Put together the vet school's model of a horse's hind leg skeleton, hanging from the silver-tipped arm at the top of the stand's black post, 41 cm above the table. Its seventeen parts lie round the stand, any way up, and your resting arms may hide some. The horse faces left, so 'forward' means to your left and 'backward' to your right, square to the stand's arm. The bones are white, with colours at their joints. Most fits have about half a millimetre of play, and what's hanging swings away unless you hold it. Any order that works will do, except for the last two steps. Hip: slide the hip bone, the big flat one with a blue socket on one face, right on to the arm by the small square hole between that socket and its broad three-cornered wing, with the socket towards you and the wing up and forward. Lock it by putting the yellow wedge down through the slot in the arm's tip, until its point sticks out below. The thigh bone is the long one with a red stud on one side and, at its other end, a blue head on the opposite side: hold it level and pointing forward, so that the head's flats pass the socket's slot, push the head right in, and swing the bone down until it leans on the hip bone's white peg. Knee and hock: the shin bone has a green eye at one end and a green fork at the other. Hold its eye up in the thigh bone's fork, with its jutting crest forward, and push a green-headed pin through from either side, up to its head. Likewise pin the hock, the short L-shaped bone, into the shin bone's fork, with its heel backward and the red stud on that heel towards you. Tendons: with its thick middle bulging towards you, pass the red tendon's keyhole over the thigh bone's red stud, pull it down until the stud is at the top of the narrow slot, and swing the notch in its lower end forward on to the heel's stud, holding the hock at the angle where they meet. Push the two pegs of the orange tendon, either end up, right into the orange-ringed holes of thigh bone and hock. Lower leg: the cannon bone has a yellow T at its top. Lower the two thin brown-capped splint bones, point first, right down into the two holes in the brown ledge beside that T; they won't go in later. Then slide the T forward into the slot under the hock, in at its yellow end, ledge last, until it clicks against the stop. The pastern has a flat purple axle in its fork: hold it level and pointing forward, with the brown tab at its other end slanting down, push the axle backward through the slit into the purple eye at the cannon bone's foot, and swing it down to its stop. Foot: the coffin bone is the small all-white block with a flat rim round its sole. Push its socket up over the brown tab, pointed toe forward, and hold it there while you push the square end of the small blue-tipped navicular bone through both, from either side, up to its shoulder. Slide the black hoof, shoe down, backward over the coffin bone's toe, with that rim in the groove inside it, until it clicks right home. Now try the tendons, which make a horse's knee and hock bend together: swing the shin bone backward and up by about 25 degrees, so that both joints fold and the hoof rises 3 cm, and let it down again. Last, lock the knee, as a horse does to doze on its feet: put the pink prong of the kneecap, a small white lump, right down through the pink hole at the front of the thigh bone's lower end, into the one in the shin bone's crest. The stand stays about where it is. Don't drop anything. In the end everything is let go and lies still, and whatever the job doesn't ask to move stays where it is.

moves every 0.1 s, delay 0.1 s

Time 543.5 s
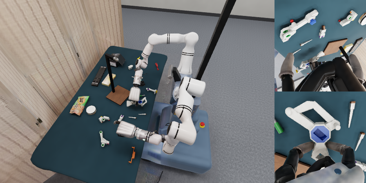C550 R497751431500600499492499400024e529649499 L476721362485573567413459526100e541645319

R503519501
R502513500
R501506500
R501503501
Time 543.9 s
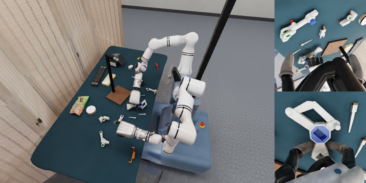C550 R497757429500600500494500400024e529656496 L476721362485573567413459526100e541645319

hold
hold
R502501501
R502501501
hold
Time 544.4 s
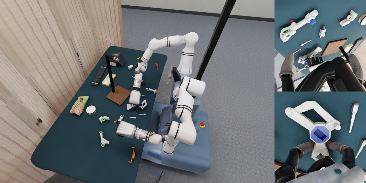C550 R497757430500600499494499400024e529656496 L476721362485573567413459526100e541645319

hold
hold
R499504500
R499507500
R501506500
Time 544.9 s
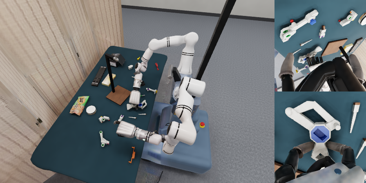C550 R497758430500600500493500400024e530657496 L476721362485573567413459526100e541645319

R502505499
R500506499
R501507500
R502506500
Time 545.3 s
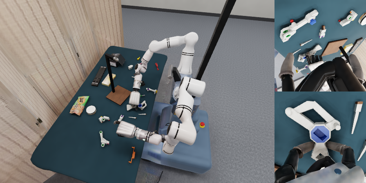C550 R496760430500600500493500400024e530660495 L476721362485573567413459526100e541645319

R502504499
R501504499
R501504500
R502503500
